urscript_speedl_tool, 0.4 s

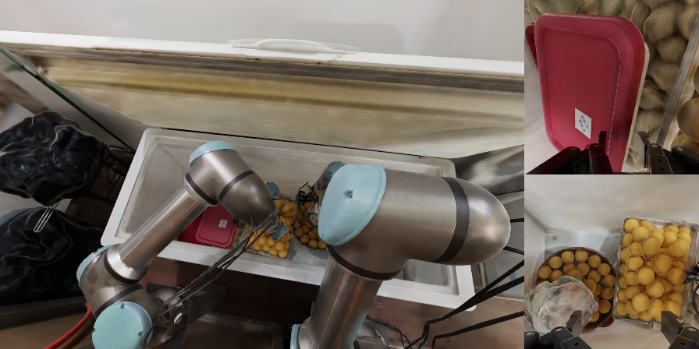R 137 986 252, -17 98 -8, -97 -15 17, 87. L -205 1205 230, -59 75 -31, 81 57 -14, 38. Camera 1456, -6 92 38, 100 7 0

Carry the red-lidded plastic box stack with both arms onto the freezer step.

speedl(in_tool([0.006, 0.052, 0.022, -0.07, 0.08, -0.02]), a=5) # right
rq_move(0) # right
speedl(in_tool([-0.001, -0.009, -0.033, -0.02, -0.01, 0.02]), a=5) # left
rq_move(27) # left
